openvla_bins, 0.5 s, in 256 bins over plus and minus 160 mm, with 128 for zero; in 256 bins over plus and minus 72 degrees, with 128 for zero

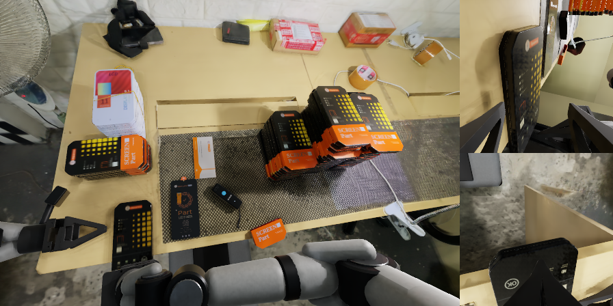R -234 293 446, -46 35 82, -88 -3 -48, 0. L -320 189 465, 87 3 48, 46 -37 -81, 59. Camera 583, 14 -35 -93

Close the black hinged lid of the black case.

126 132 139 128 128 128 0 131 129 131 129 128 129 170
